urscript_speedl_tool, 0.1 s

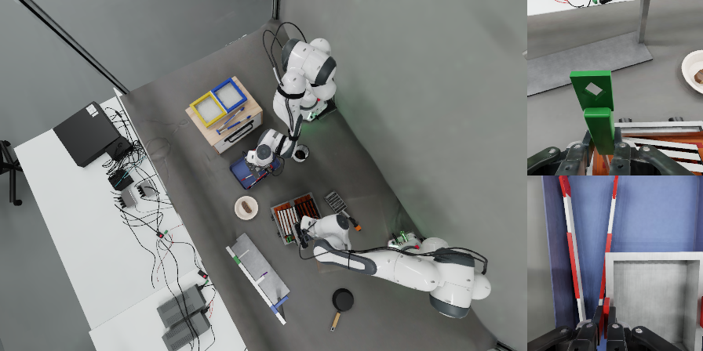R 2 1421 302, -1 100 4, -60 -4 80, 7. L 145 1322 -108, -54 80 -25, -38 3 93, 20. Camera 1479, 0 99 17, 100 0 0

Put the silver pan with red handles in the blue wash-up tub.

speedl(in_tool([0.000, 0.000, 0.000, 0.00, 0.00, 0.00]), a=5) # right
rq_move(255) # right
speedl(in_tool([0.000, 0.000, 0.000, 0.00, 0.00, 0.00]), a=5) # left
rq_move(255) # left
